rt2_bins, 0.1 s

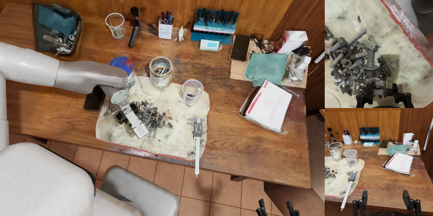R 252 -440 250, 90 35 -27, 36 -93 -2, 70. L 374 111 65, 3 -8 -100, -87 49 -6, 37. Camera 118 -151 949, 36 16 -92, 41 -91 0

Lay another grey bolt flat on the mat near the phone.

0 128 128 128 128 128 128 0 127 145 126 132 130 153 142
